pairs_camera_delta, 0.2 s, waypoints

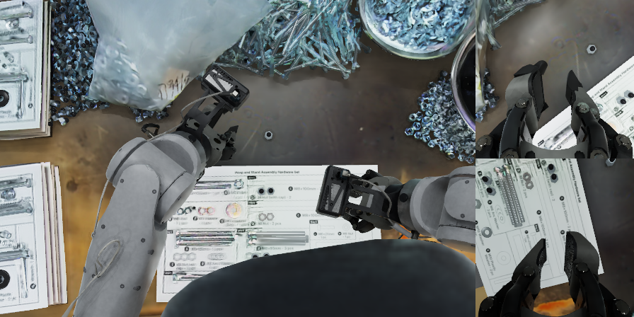R 162 65 955, -58 -1 81, 26 -95 18, 20. L -21 -55 989, 38 -34 86, 78 61 -10, 20. Camera 1047, 0 -18 -98

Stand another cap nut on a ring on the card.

R: position x=+20 y=-21 z=-6 rotation rx=+0.4 ry=+0.2 rz=+0.5 grip=-1 | L: position x=+20 y=+3 z=+15 rotation rx=-0.1 ry=+0.0 rz=+0.4 grip=-1
